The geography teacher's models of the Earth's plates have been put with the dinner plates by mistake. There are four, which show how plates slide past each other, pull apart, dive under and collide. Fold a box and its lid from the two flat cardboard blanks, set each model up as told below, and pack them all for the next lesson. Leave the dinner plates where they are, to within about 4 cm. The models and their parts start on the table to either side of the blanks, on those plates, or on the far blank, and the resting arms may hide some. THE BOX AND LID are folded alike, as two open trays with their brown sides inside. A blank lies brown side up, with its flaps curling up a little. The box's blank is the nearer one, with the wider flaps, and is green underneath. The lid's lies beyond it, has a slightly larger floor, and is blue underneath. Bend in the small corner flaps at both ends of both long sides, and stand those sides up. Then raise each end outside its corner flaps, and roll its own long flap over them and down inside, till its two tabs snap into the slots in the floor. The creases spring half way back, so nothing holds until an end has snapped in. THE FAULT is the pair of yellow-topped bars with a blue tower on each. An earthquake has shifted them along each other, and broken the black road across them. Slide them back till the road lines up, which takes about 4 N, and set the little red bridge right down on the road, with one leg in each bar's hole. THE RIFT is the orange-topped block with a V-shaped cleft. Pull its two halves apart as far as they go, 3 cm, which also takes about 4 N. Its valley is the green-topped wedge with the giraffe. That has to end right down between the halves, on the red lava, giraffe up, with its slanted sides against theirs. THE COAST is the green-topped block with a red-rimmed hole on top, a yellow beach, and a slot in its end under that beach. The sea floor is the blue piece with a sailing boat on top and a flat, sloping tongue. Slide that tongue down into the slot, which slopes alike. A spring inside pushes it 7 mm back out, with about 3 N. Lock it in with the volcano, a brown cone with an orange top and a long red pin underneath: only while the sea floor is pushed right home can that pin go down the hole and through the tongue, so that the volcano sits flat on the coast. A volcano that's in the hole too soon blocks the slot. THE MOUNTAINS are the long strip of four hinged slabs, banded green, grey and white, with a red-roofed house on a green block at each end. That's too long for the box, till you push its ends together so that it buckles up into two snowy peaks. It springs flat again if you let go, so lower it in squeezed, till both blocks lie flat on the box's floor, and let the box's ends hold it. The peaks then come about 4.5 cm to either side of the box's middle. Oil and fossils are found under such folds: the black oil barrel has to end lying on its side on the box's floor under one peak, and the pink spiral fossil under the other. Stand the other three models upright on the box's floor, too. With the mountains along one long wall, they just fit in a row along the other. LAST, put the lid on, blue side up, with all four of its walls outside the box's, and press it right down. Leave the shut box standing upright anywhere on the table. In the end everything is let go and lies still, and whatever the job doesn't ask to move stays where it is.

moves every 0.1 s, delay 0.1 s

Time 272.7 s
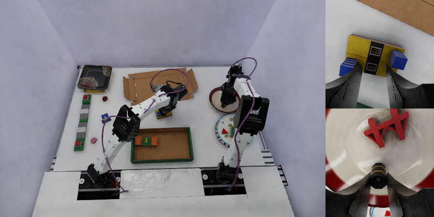C559 R598727397508596527595501468023 L506731390477588542586498551028

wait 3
L502486496
L504472492
L506458490
L506451489
R495477500501499502490 L496459487495496492500
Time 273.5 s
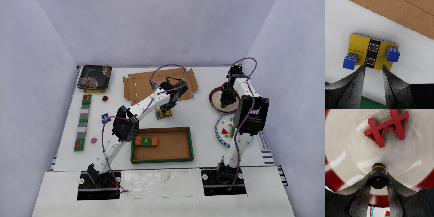C559 R598727397508596527595501468023 L507718392481587545585492552028

R489455499502499503490 L486473485489493486500
R472446498507499506490 L477485485484491479500
R458441505514499508490 L476480491483489472500
R437452506520499512490 L481472497485487467500
R423469505521498515490 L491468500487488463500
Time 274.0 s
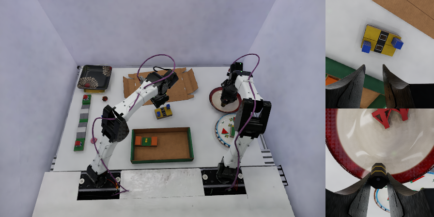C559 R591713393504595531595506469024 L496706388494594533576482563028

R416487502519499518490 L497471497487490463500
R416493507521500519490 L498474496486491463500
R417488514523501520490 L498472496485491462500
R416480517526501520490 L498468497486491461500
R416470520527502521490 L496464499486491461500
